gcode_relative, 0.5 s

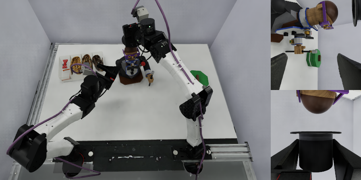R 490 5 355, 85 42 -31, -43 90 1, 70. L 348 90 240, 93 -34 -15, 1 -36 93, 91. Camera -170 17 962, 50 -3 -87, -2 -100 3

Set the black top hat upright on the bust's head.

T1 G91 G1 X0.1 Y0.5 Z-15.0 A-0.2 B-0.1 C-0.1 S28.6
T2 G91 G1 X0.0 Y0.0 Z0.0 A0.0 B0.0 C0.0 S91.7
